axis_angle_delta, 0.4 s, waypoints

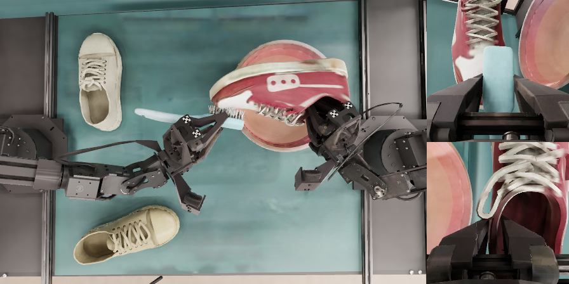R 107 -198 228, 80 51 -32, 34 6 94, 11. L 61 -27 248, 52 -83 -21, -31 5 -95, 31. Camera 4 -9 854, 3 0 -100, 0 -100 0

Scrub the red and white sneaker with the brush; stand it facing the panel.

right position: 0.1 -0.1 -0.1; rotation: -0.74 0.37 -0.57 0.5; gripper: 0.0
left position: 2.8 0.0 6.1; rotation: -0.08 1.00 0.01 11.0; gripper: 0.0
